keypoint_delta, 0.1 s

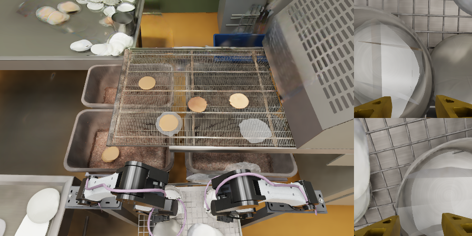R 169 1064 149, -27 96 5, 16 -1 99, 35. L -72 1018 146, 28 96 3, 10 0 -100, 36. Camera 845, -2 85 52, 100 2 0

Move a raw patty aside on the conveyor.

R500446500499500496501500504 L495445501501499497498499506
